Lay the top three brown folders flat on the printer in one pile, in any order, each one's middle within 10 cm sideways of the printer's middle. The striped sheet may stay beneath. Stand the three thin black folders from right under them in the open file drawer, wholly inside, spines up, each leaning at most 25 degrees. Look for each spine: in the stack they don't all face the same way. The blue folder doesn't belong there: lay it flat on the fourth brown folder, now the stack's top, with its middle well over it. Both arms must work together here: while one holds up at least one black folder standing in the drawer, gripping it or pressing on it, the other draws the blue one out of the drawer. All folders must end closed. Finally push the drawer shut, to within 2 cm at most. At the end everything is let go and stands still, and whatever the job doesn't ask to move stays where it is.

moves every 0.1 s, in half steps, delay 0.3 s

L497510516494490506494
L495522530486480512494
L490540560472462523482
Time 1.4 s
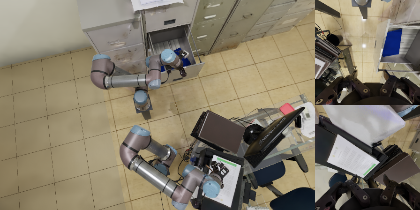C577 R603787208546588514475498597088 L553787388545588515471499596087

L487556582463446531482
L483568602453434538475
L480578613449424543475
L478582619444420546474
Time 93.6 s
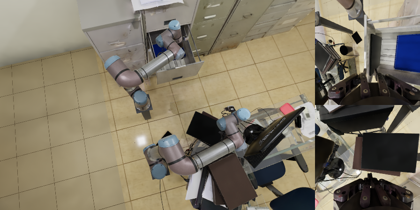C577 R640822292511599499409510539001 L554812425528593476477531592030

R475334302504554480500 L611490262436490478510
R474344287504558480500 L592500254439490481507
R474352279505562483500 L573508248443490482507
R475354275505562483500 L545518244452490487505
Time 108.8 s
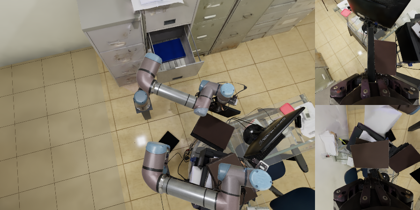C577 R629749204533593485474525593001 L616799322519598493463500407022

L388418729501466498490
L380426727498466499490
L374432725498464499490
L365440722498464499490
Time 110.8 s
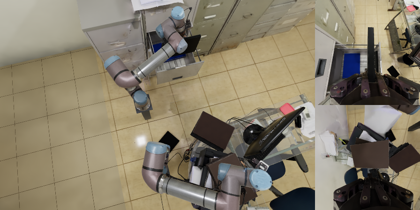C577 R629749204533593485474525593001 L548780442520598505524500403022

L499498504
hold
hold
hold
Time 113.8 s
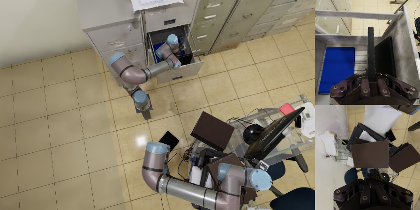C577 R629749204533593485474525593001 L548850443521598501524496403022

L501520498498500499513
L500512500498500499513
L498508499500500500506
L497506501
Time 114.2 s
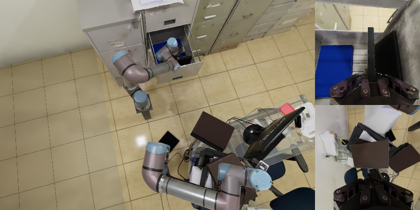C577 R629749204533593485474525593001 L548857442521598500524495403025

L497506501
L497504501
hold
hold
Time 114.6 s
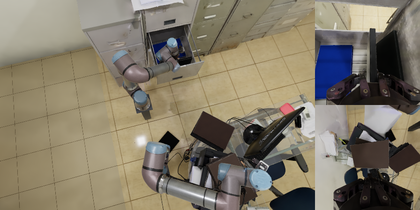C577 R629749204533593485474525593001 L548858442522598500524495403035

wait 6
L504494489490500497500
L507492477480500496500
L511486466471500493500
L513484458463500491500
L512482454461500490500
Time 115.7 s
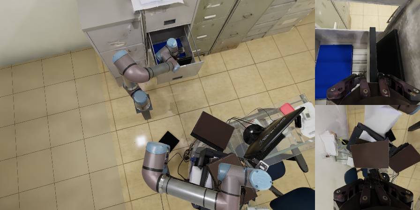C577 R629749204533593485474525593001 L548859441522598499524494403035

L513480452461500490500
L512478454461500490500
L514478456463500491500
L510482468473500494500
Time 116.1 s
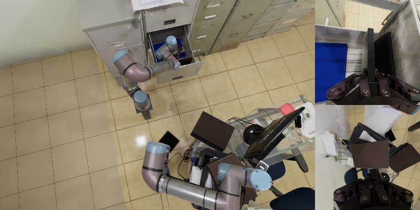C577 R629749204533593485474525593001 L549857437525596486523480405035

L508488480483500495500
L504470495490500497500
L500450506
L494408525502500501500
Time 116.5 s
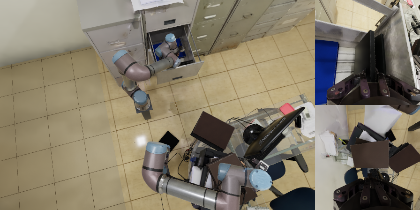C577 R629749204533593485474525593001 L550855431528592472522466409035

L492370539508500500500
L489334549516500503500
L485312554521500506500
L492316519526506512500
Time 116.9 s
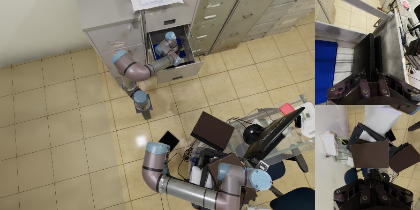C577 R629749204533593485474525593001 L550849432528591470522463410035

L497328482529510515500
L511354418533516523505
L520378366533520529505
L529408323534526531507
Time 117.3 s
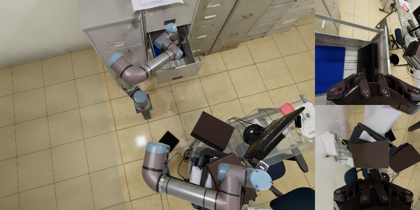C577 R629749204533593485474525593001 L549829437526594477522471407035

L533432297534530531507
L536478287531538528500
L536520283526542523500
L532572294518546516500
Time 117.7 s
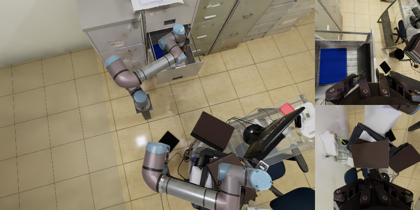C577 R629749204533593485474525593001 L552814423513598488517485403040

L531610304514548510500
L529648323507552504500
L527672337504554501500
L523700363502556501500
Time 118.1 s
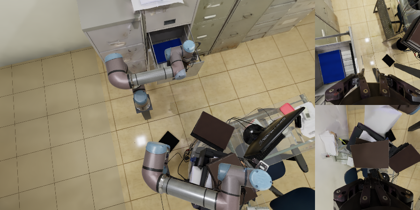C577 R629749204533593485474525593001 L556815397502600498501498400042

L521718383500558500500
L516740415500560500500
L513754439500560500500
L509764459500562500500
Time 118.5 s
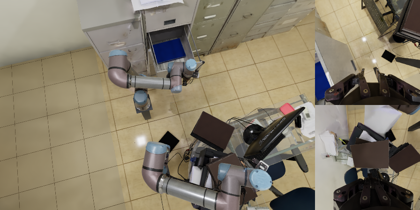C577 R629749204533593485474525593001 L560834378500600500479500402042

L505770470500562500500
L505772476500562500500
L504772480500562500500
L503774482500562500500
